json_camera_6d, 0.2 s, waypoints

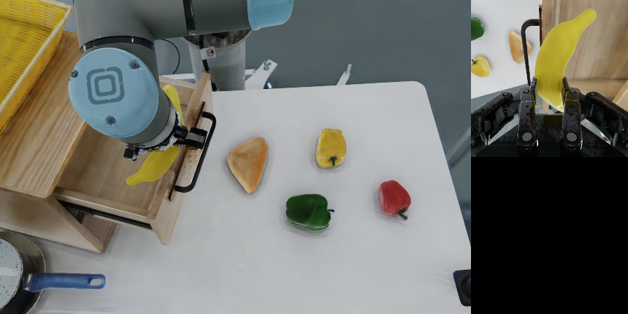R -106 -31 712, 3 10 99, -97 -24 5, 35. Camera 998, -2 -44 -90
{"arm": {"position": [-0.106, -0.031, 0.712], "rotation": [-0.245, 0.965, -0.089, -0.969, -0.242, 0.049], "gripper": 0.035}}

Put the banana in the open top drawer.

{"arm": {"position": [-0.185, -0.065, 0.727], "rotation": [-0.252, 0.964, -0.086, -0.962, -0.241, 0.128], "gripper": 0.000}}
